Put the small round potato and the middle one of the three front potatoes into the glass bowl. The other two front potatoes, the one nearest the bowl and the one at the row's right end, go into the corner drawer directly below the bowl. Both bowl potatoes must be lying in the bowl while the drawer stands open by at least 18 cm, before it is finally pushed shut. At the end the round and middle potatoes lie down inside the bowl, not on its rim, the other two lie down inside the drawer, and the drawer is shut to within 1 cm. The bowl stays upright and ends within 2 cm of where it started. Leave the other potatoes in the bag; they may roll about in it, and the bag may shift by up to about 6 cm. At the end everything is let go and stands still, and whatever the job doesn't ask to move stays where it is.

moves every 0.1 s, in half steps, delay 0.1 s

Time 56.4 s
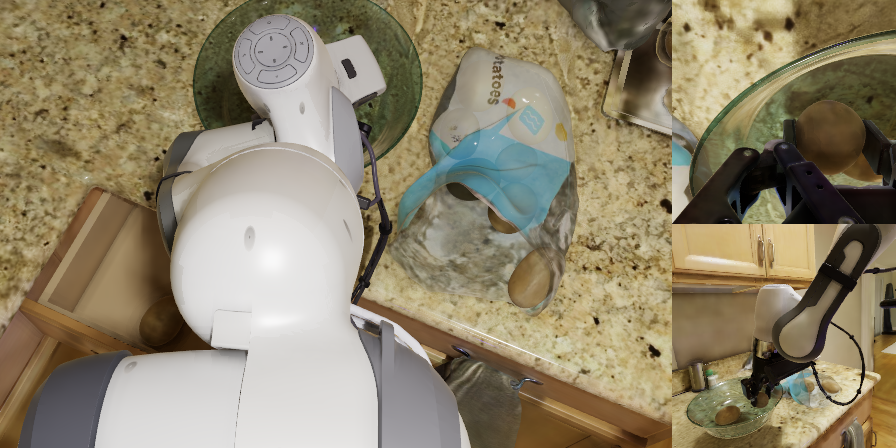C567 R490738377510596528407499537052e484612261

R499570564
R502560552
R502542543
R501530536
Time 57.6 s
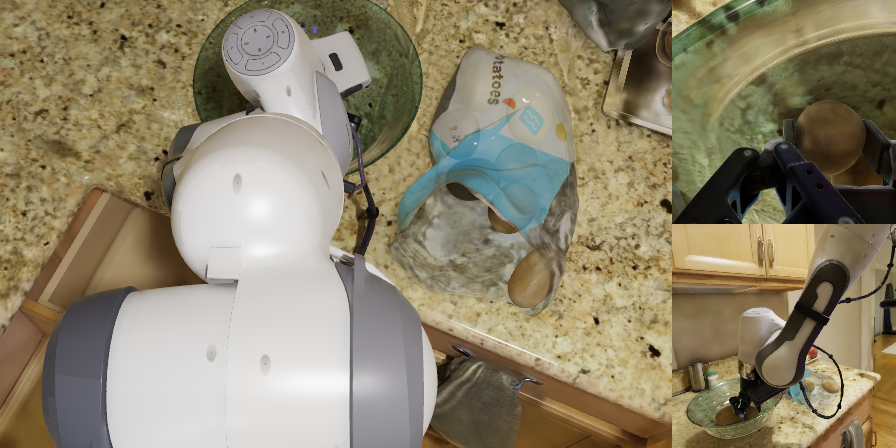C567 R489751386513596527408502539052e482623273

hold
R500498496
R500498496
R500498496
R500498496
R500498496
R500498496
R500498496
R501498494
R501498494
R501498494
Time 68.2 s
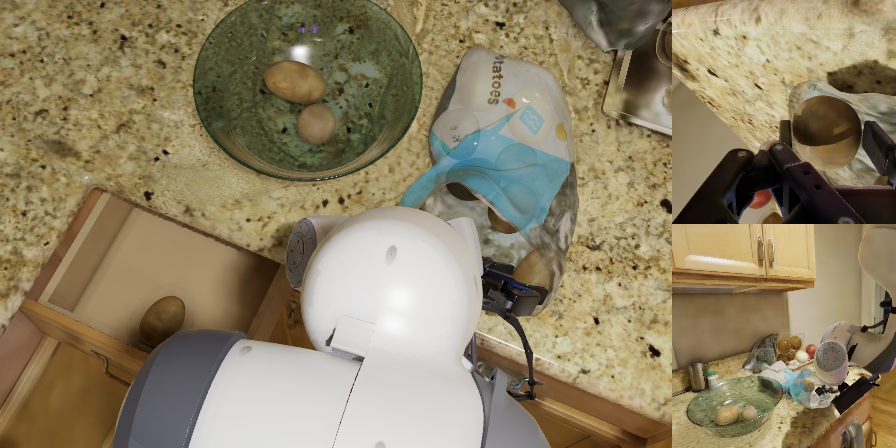C567 R555750331577563511448551569057e495612259

R501500503498500499481
R501500503498500499481
R502500501498500499490
R502500501498500499490
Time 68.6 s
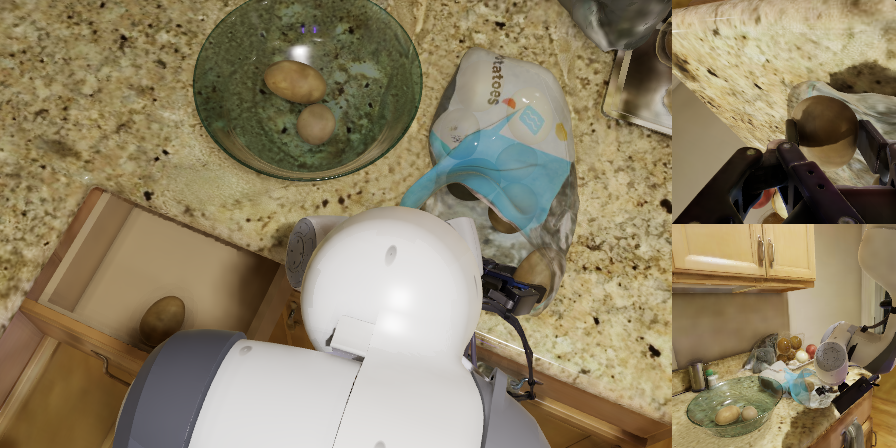C567 R555750331577563511448551569049e495612259

R502500501498500499490
hold
hold
hold
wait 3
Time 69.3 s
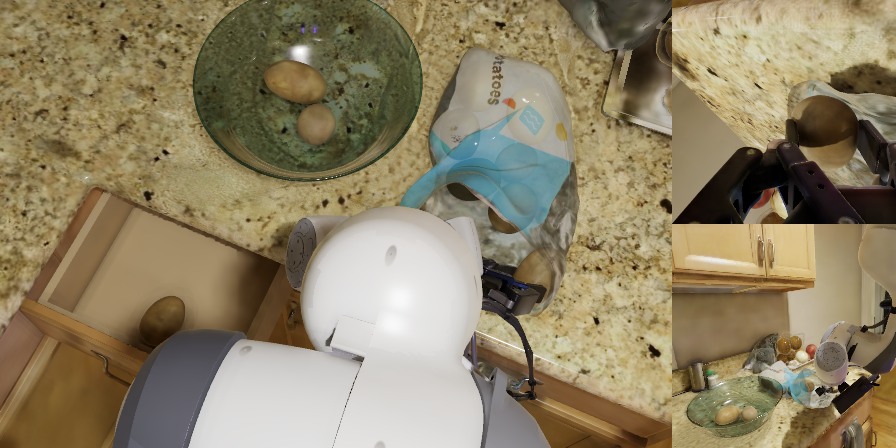C567 R555750331577563511448551569049e495611259

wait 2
R478484501
R454468499
R424454489505502509490
R401444476510502516490
R380438449516504527490
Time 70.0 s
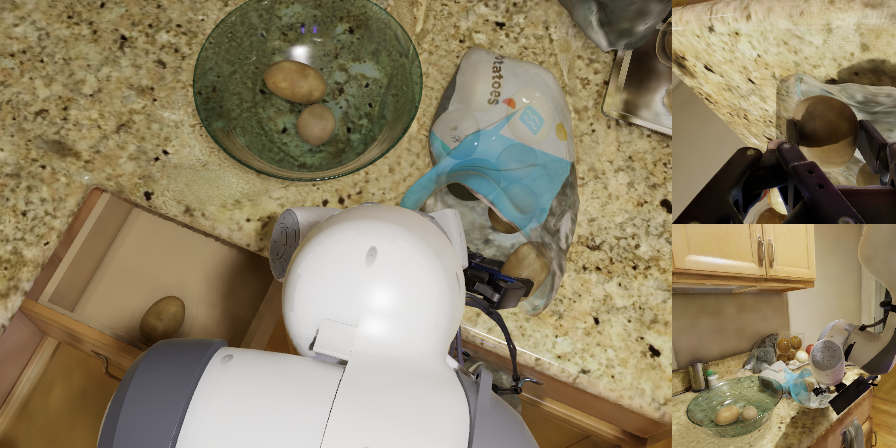C567 R549748332576564511448550569049e493610257

R366436429521504536490
R354440421524504544490
R347444422525506547490
R342458433514500542490
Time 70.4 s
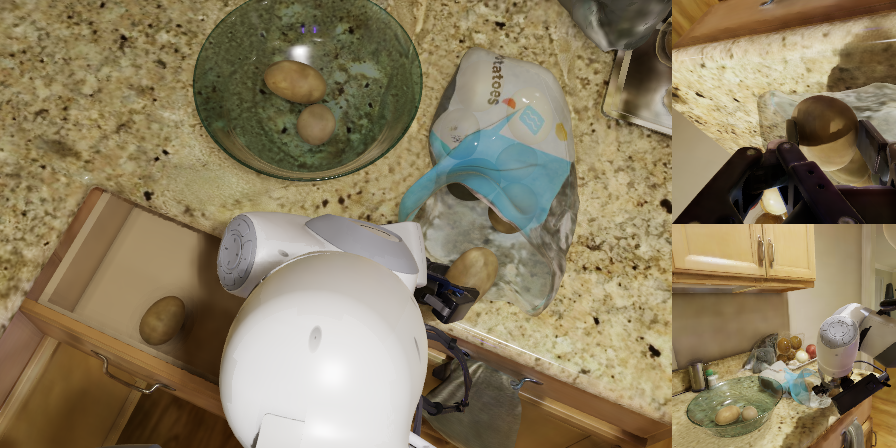C567 R530741326565575516442534574049e488602243

R338470445502492534490
R335488465490484526490
R335504480485480524490
R337518495481476522490
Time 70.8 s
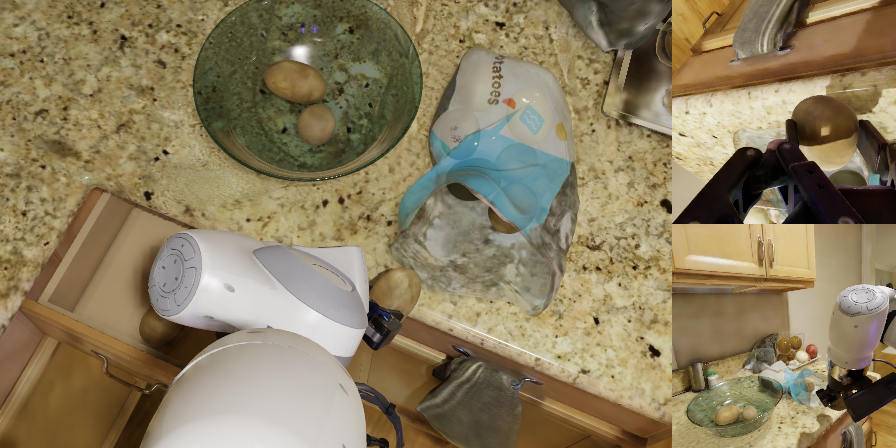C567 R505738319550585517435524572049e482598229

R343526502477476520490
R349540511480476519490
R354556525481478518490
R360578536488480516490
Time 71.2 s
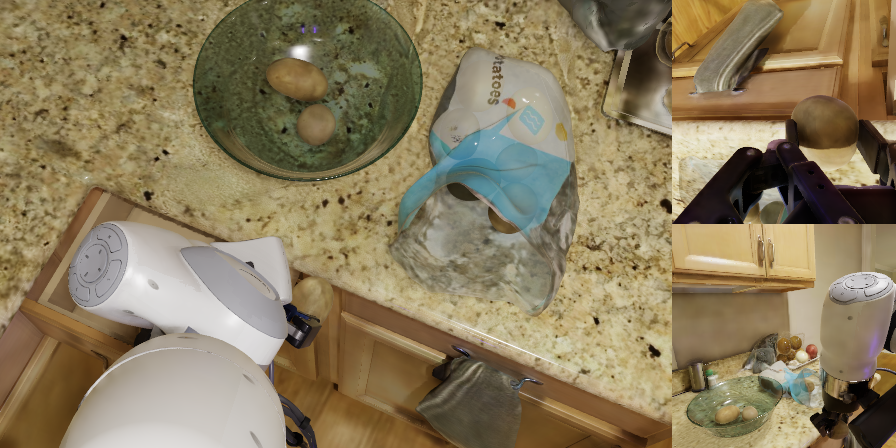C567 R481740318540591514423524560049e479598230

R362594546491480515490
R366612550493480519490
R371624555496482518490
R396640557500486515490
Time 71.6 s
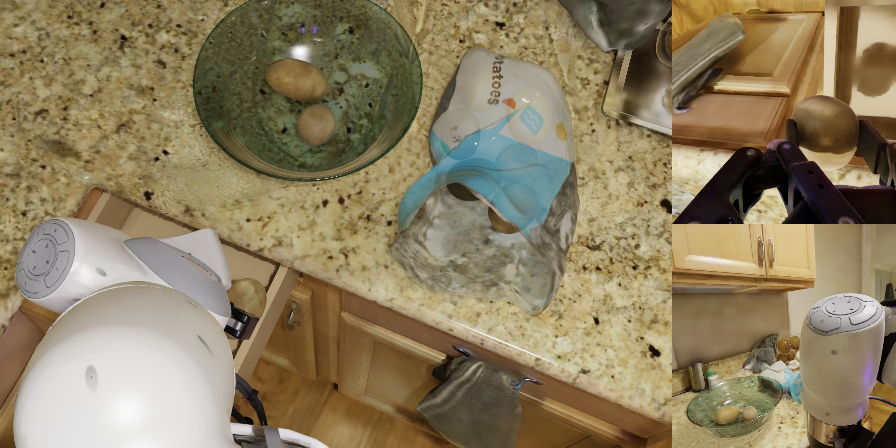C567 R462751321532594513415522548049e476603243

R417654556501492512490
R445662552503498508490
R468664549504502506490
R481642540504504506490
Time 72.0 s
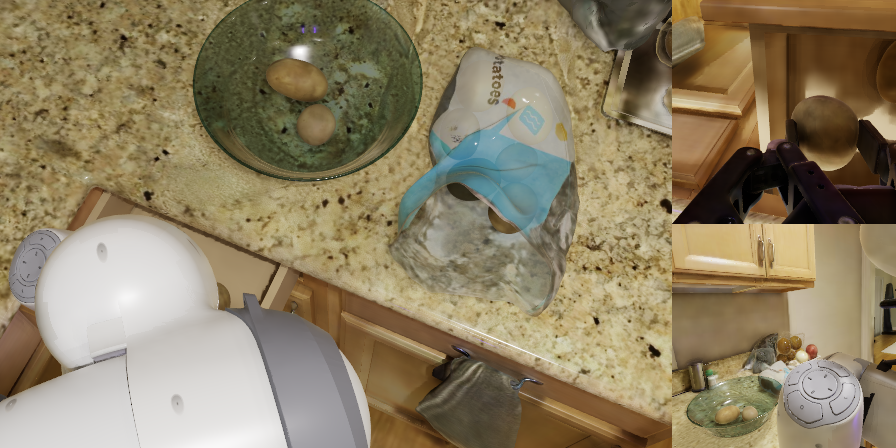C567 R451770326528595514411520542049e472614262

R487618532504504506490
R488588525505502504490
R491566520505502504490
R491542515506502505490
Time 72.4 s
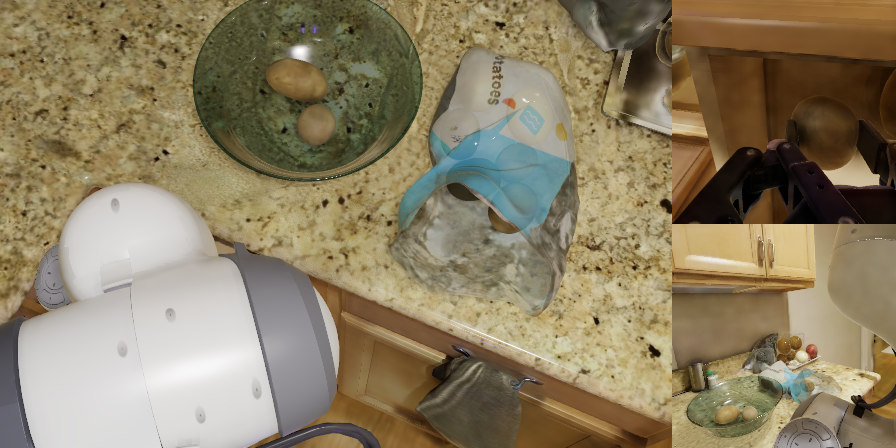C567 R450787329527595512411520542049e468626274

R490526513506502505490
R493514510506504505490
R492510507505504504490
R492510507505504504490
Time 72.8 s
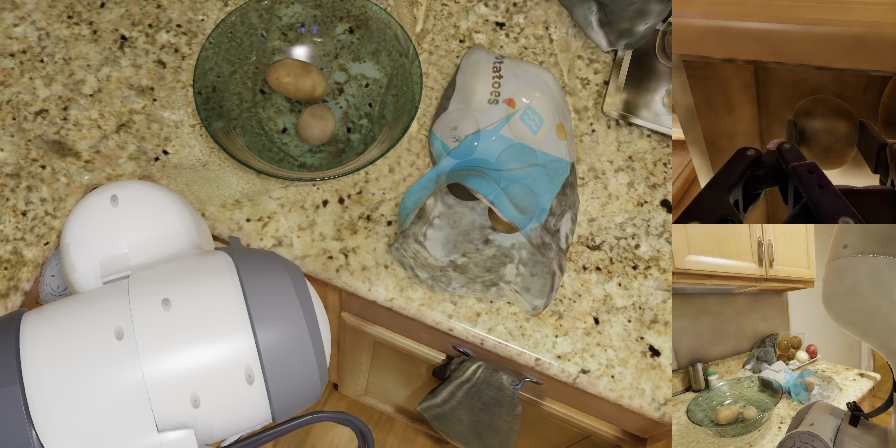C567 R450790330527595513411520542049e467629276

R493510506505502504490
R496510505505502504490
R498510504
R499506502
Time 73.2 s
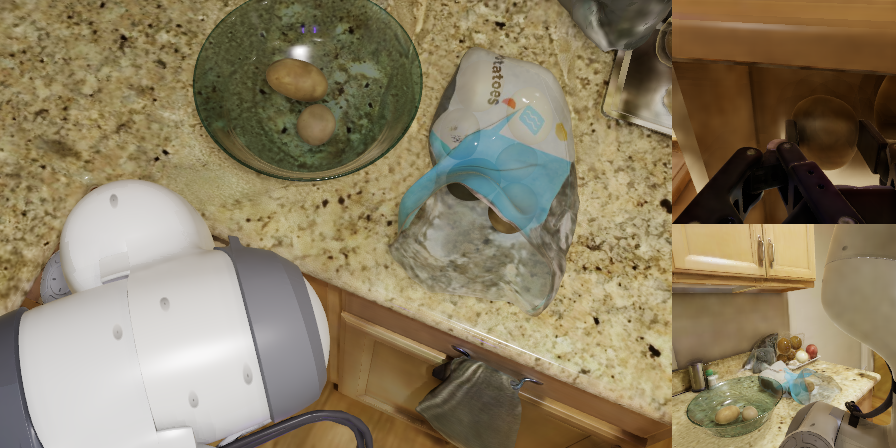C567 R449791330526596514411517543049e467630277

hold
hold
hold
hold
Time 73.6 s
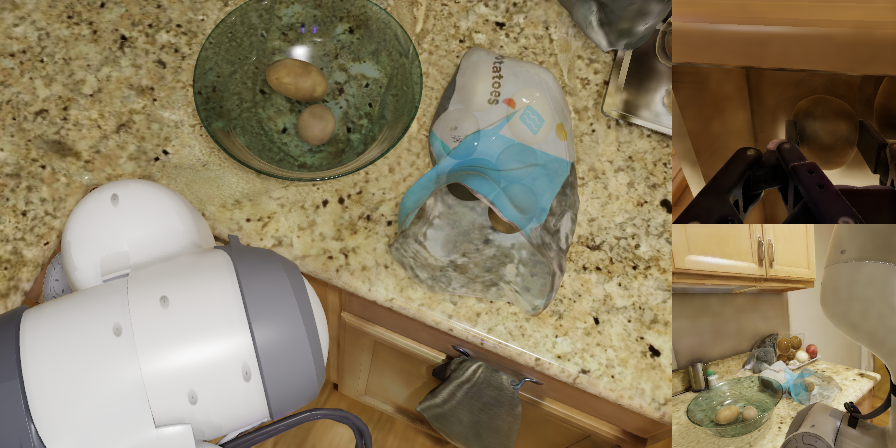C567 R449791331525596515411517543049e467630277

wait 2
R501500498500500500514
R501500498500500500514
R503466495500500500514
R502432490500500500506
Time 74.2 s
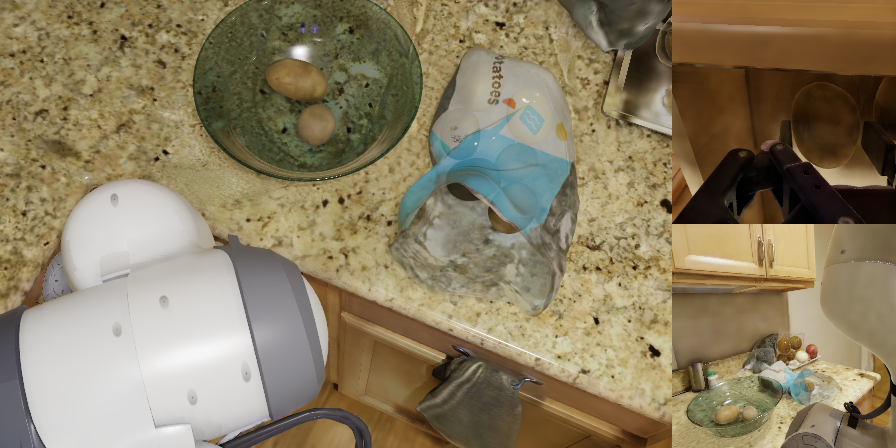C567 R449791331525596515411517543060e467629277

R506388478
R510350460
R523344422492486498460
R536352393486474496460
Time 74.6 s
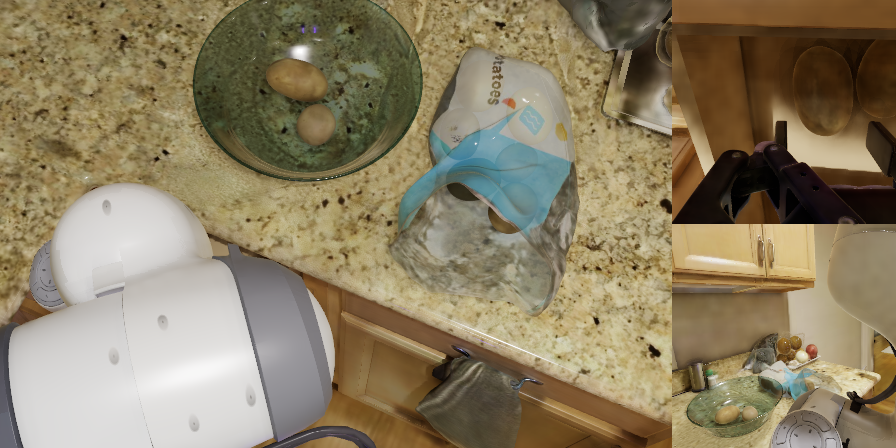C567 R447781332523596517411514543062e468623271

R549378362483462494460
R553402344482454496460
R544436344481452498470
R532462350482452501478
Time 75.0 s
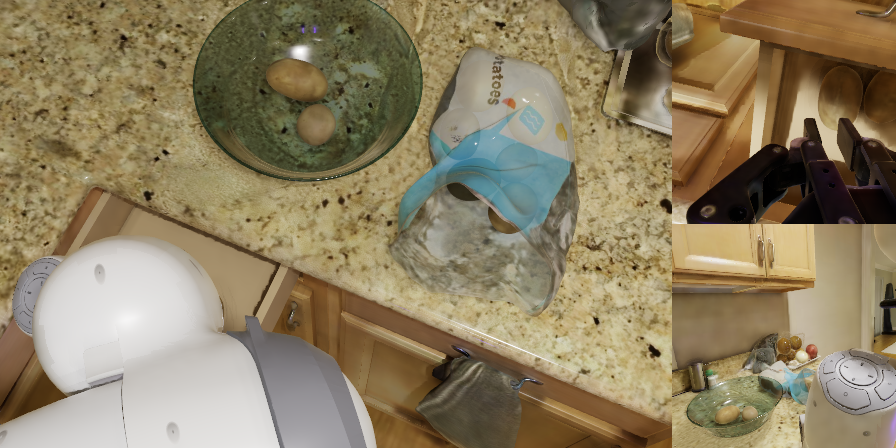C567 R450765318521596517404517524016e473609256

R516510362484458506490
R500550372486462511500
R492584395487468514500
R485608414486474516500
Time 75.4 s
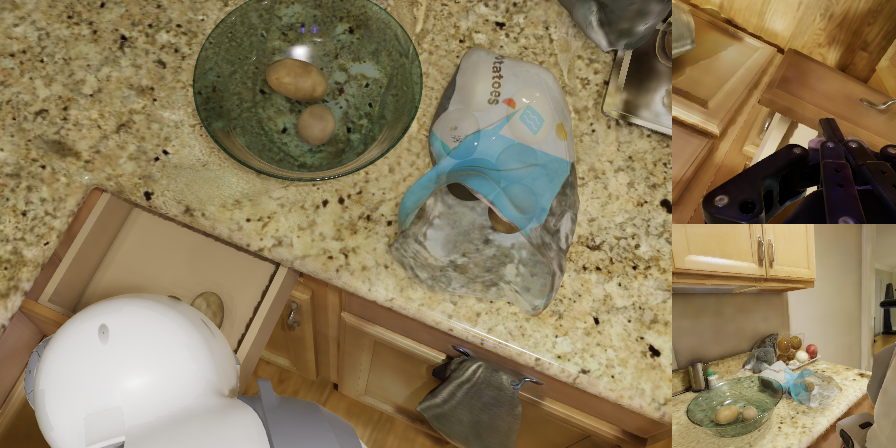C567 R451766299515598515401515501000e475605249

R488604455489482508500
R490594493496488498500
R493570530504492491500
R500548548509494486500
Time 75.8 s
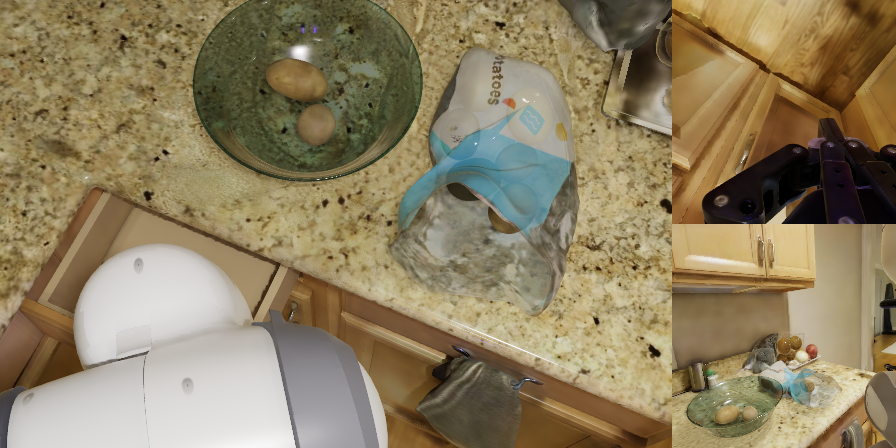C567 R451779290510599513401511491000e474612261

R507532556512494484500
R512520559515496483500
R523516570525498481500
R529516580533498480500
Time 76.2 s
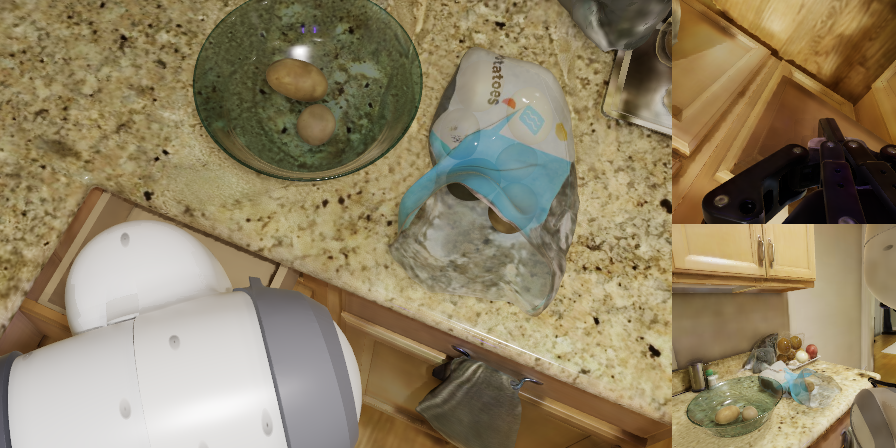C567 R452784298516597518402518489000e471618267

R535516596544500476500
R540516613549502474500
R540516622552502473500
R540516622552502473500
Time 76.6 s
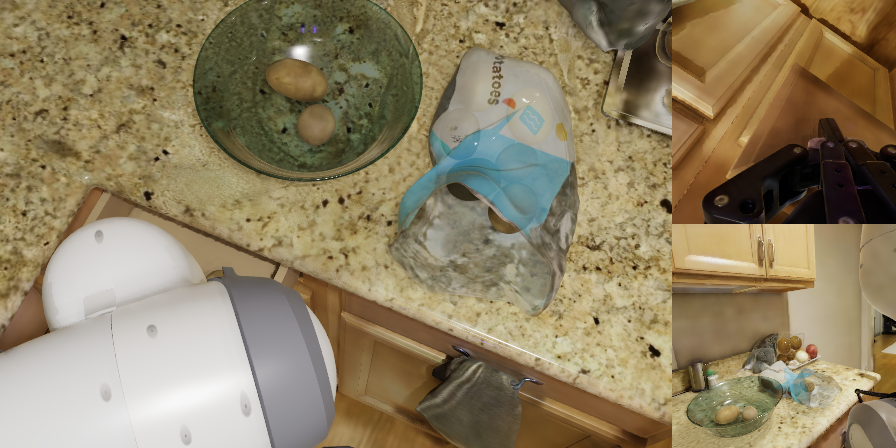C567 R457786309526589537405530494000e468621269

R539516620551500475500
R536516616551500475500
R536516612550500477500
R537516610549502476500
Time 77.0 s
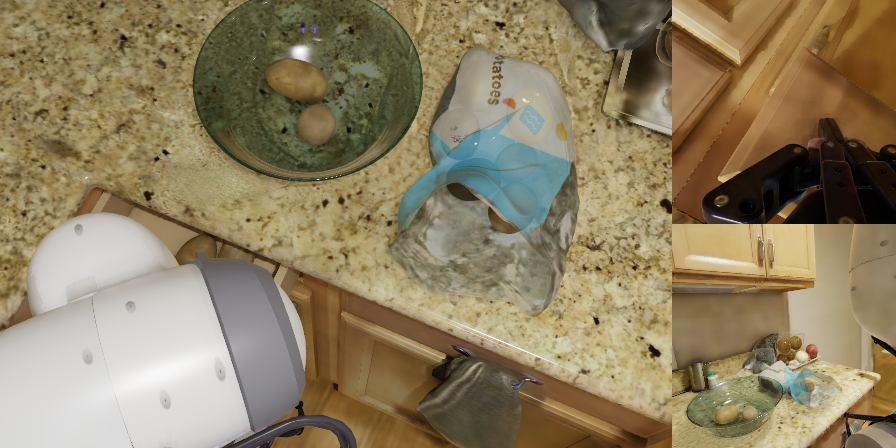C567 R463788325536573558409542504000e463627274

R535514600535502481500
R535510591521500488500
R533504577511500492500
R537496568507502494500
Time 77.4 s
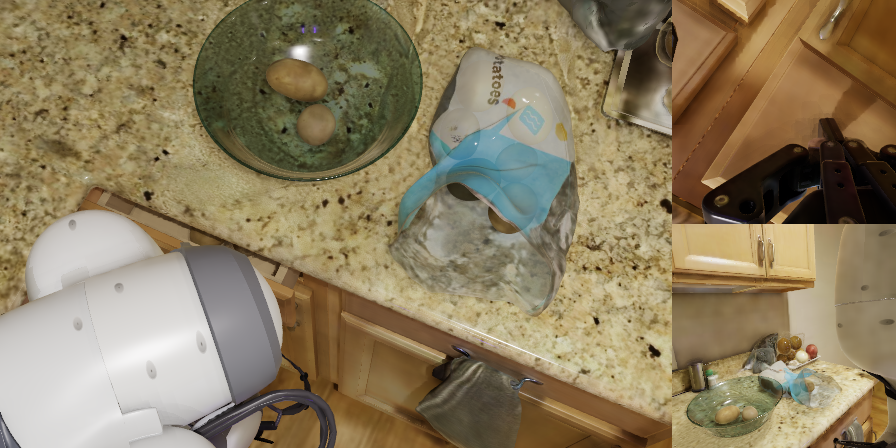C567 R466790338541560569412547511000e460636279

R534494555504502495500
R530496545
R528498539
R529498538
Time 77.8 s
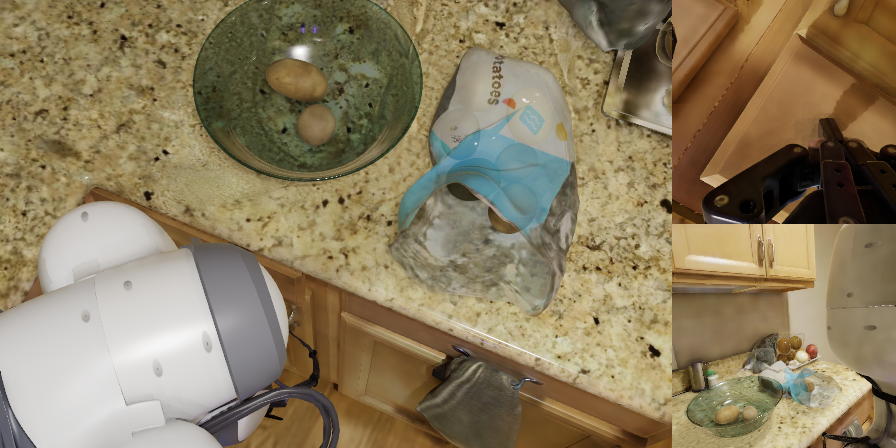C567 R469790345541557571413547513000e460638280

R528498535
R527500532498500495500
R524500524496500494500
R520500518496500494500
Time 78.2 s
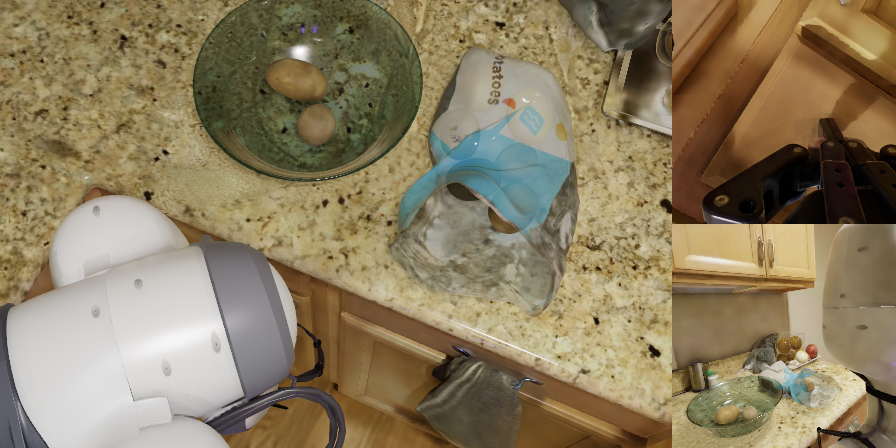C567 R470790348541557571412546513000e462638281

R519498516497500492500
R521498516497500492500
R521498516497500492500
R521498516497500492500
R521498516497500492500
R521498516497500492500
R508492484497500492540
R493486453497500492540
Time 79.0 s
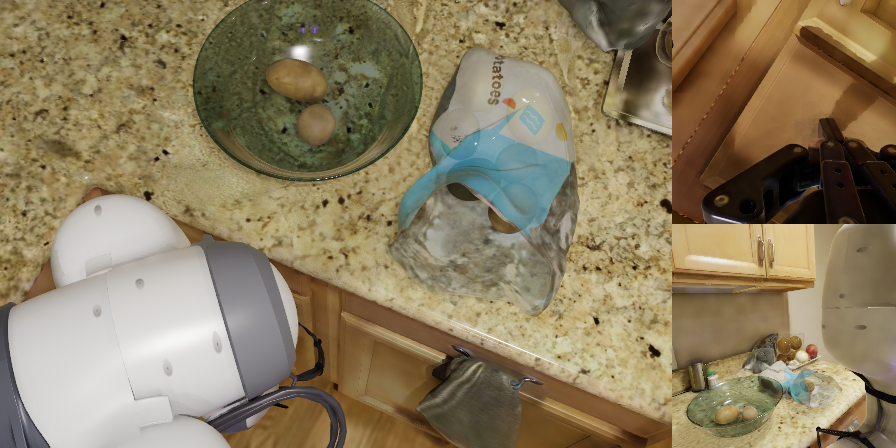C567 R470790348541558571412546513000e462638281

R476464414486500498540
R464440382475500502540
R467422377471502504540
R476406385471502504540
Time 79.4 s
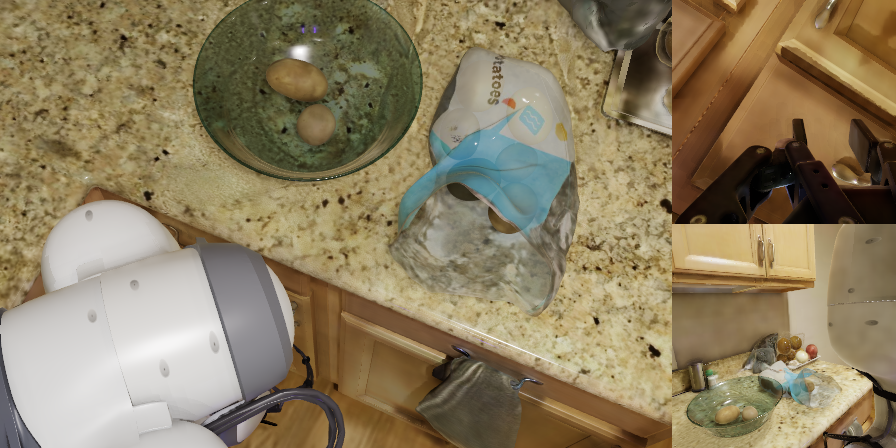C567 R464791340538563568410544509045e462635279

R496418419480502500536
R513438444486504496523
R520462463493504492510
R521478470493504492500
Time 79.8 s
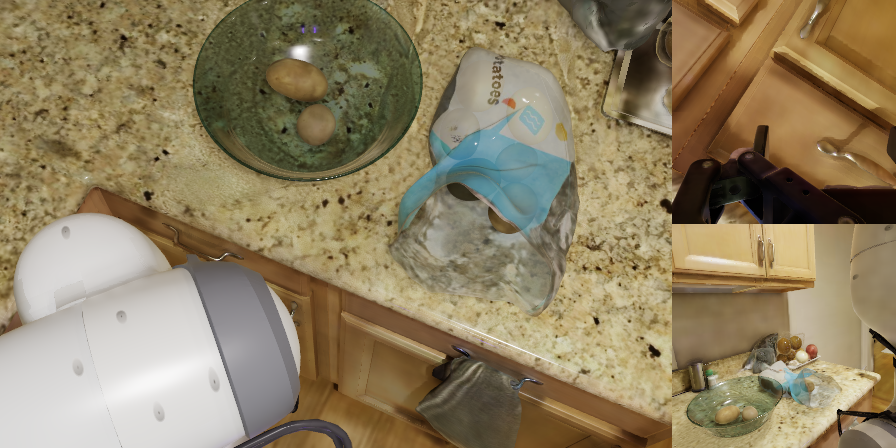C567 R460782331534570563409540505087e463625272

R518486475493504492500
R519486478493504492500
R515484483494504493500
R512484488496502494500
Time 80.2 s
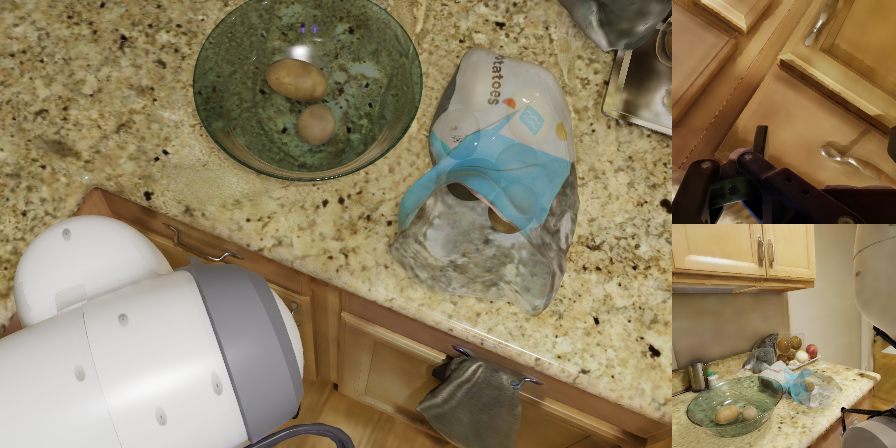C567 R461782328536571561409542505088e464623271

R507484494
R505490498
R502496501
hold
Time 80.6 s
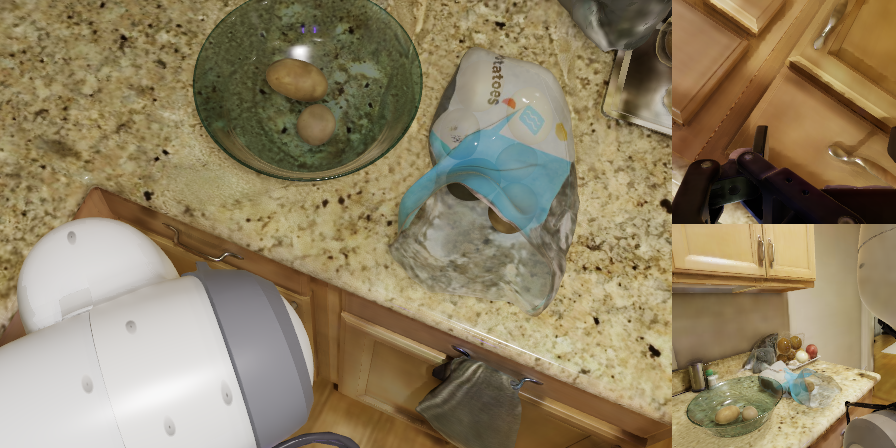C567 R463779327538571560410544505088e465622269

R499504502
R499504502
R499504502
R499504502
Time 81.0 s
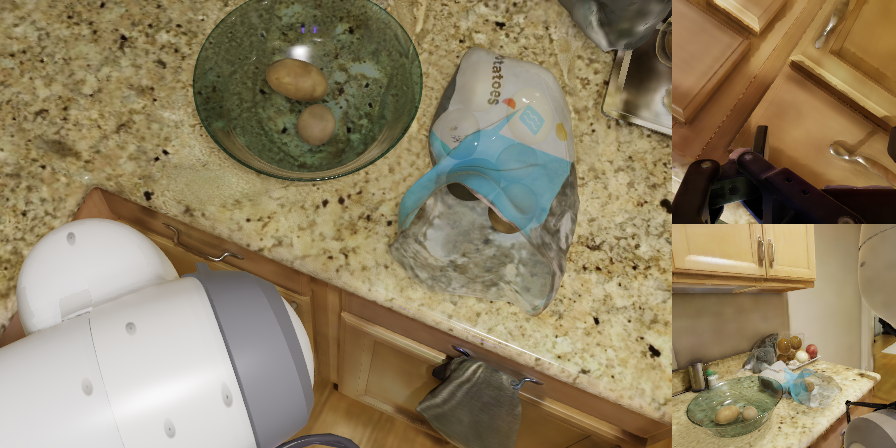C567 R463779327538570560410544505088e465621269

R499506502
R497506501
R497506501
R497506501
R497506501
R499506502
R499506502
R499506502
R499506502
R497504501
R496502503
R496500505
R496500505
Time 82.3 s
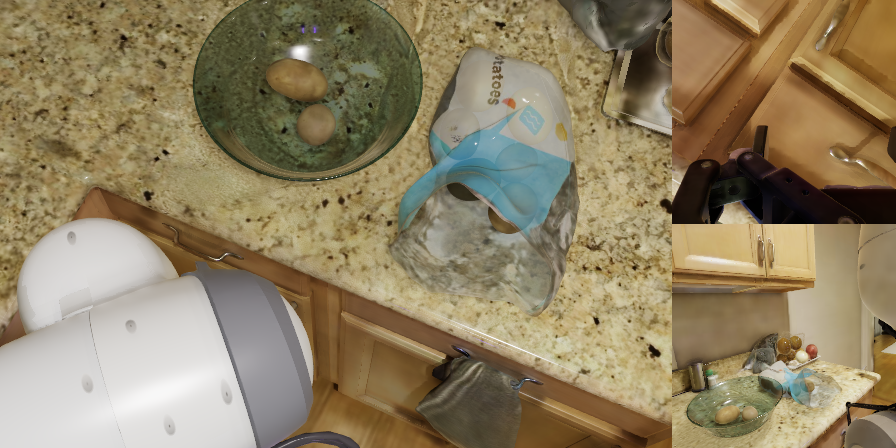C567 R463780327538570560411544505088e465622269

hold
hold
hold
hold
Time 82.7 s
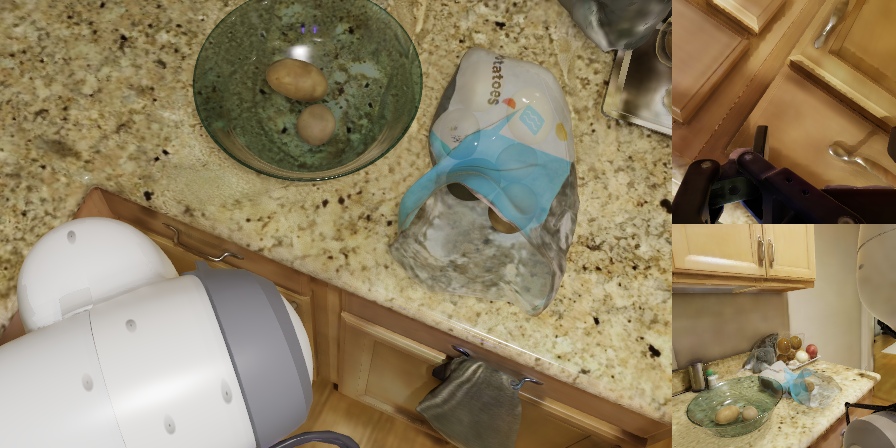C567 R463780328538570560410544505088e465622270

hold
hold
hold
hold
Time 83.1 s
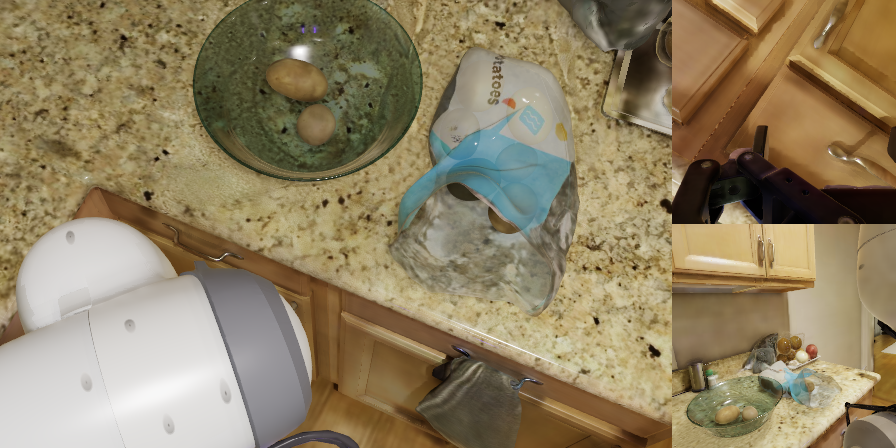C567 R462780328538570560410544505088e465622270

hold
hold
hold
hold
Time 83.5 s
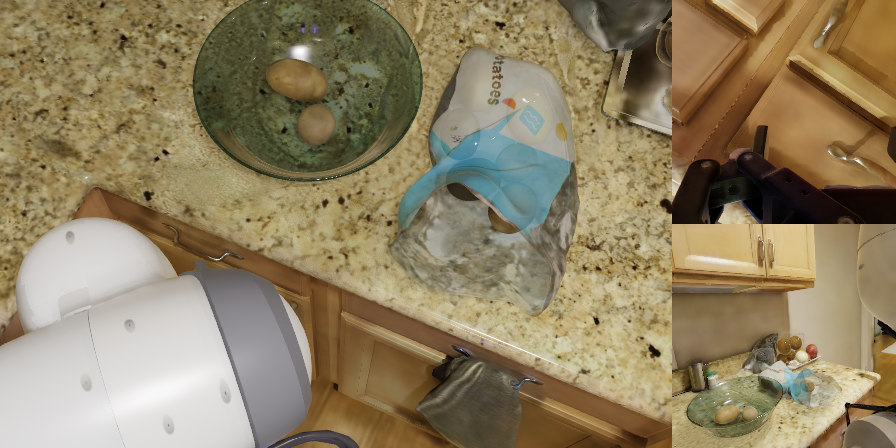C567 R462780327538570560410544505088e465622270

hold
hold
hold
hold
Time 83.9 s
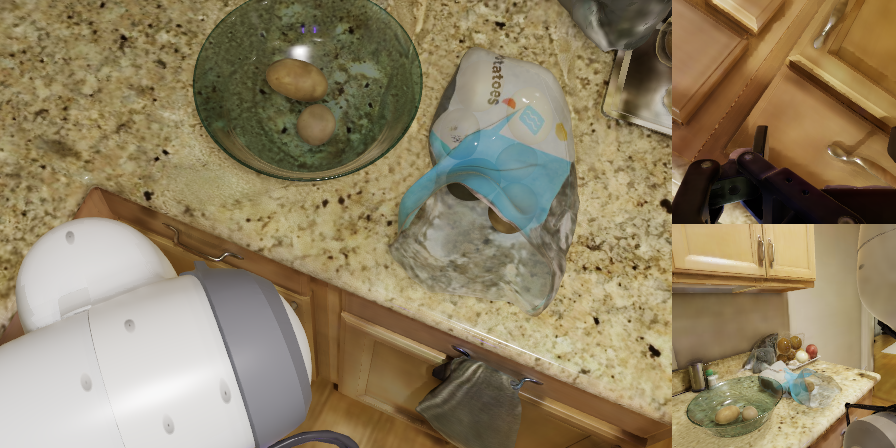C567 R462780327538570560410544505088e465622270

done
